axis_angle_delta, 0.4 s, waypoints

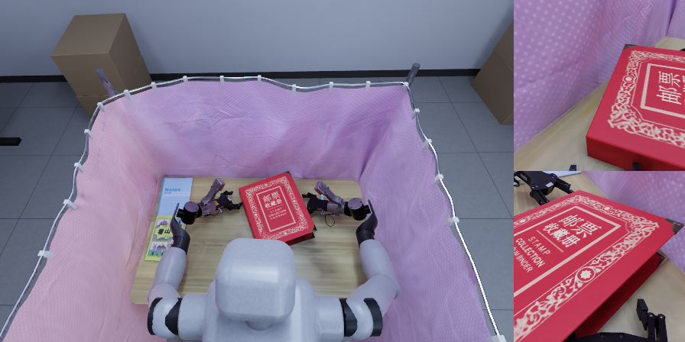R 536 -177 39, 38 80 -46, 90 -43 -1, 71. L 565 131 28, 55 -67 -50, -77 -64 0, 71. Camera -123 -12 1240, 57 3 -82, 1 -100 -3

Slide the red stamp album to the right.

right position: -0.3 -2.3 0.0; rotation: -0.91 -0.10 -0.40 0.8
left position: 1.2 -2.5 0.1; rotation: 0.32 -0.35 0.88 0.3
